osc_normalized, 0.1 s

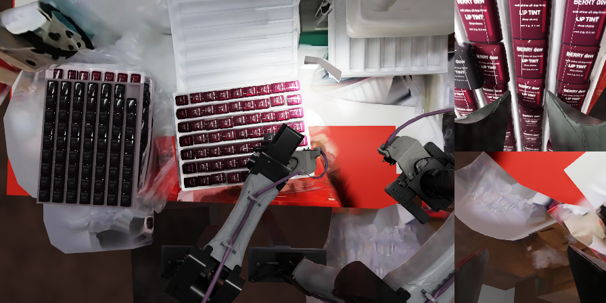R 228 -395 281, -2 1 -100, 73 -68 -2, 87. L 302 -55 122, 11 -18 -98, -99 -10 -9, 38. Camera 295 -2 939, 4 6 -100, 0 -100 -6

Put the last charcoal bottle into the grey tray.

[0.000, 0.000, 0.000, 0.000, 0.000, 0.000, -1.00, -0.002, -0.001, 0.000, 0.000, 0.000, 0.000, 0.16]
